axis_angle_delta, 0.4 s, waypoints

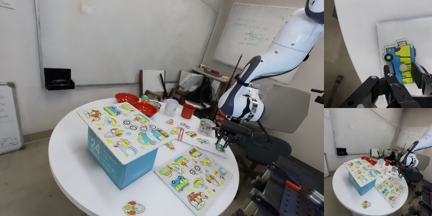R 419 -305 28, 0 -2 -100, 92 38 -1, 31. Camera 254 499 485, 56 -72 -42, -69 -68 24

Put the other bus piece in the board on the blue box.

position: 0.0 0.0 -0.1; rotation: 0.81 0.04 0.58 1.4; gripper: 3.0
